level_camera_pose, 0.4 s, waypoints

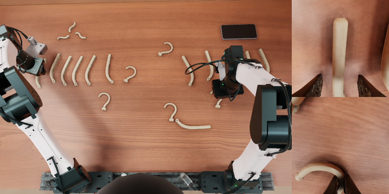R 269 916 309, 1 100 0, 99 -1 10, 8. L -467 917 420, 2 100 8, 95 0 -30, 39. Camera 930, -3 95 31, 100 3 0
R567729327501600500599499510008 L383729355502600508595500470039

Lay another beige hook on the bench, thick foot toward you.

R567729327501600500600499510040 L383729355502600508595500470000
